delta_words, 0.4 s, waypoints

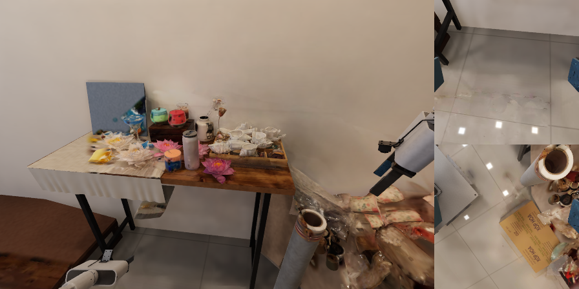R 432 320 398, -19 97 16, 66 0 75, 94. L -405 786 467, 0 67 74, 100 0 -1, 94. Base. Head 0 28. Camera 523, 0 47 88, 100 0 0

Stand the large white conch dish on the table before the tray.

R right 0 tipaway 0 L right 0 B518492512
